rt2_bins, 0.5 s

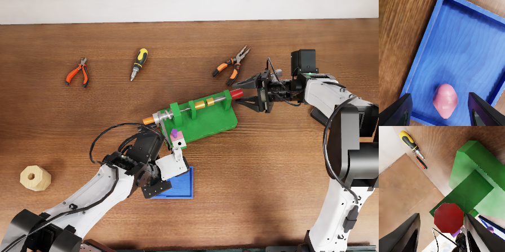R 439 -108 91, 17 90 -41, -66 -20 -73, 43. L 218 112 31, 12 -25 -96, -92 -38 -2, 51. Camera 39 34 883, 36 0 -93, -2 -100 -1

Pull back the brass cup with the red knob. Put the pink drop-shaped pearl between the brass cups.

0 129 130 127 128 128 128 137 128 128 126 127 128 129 117
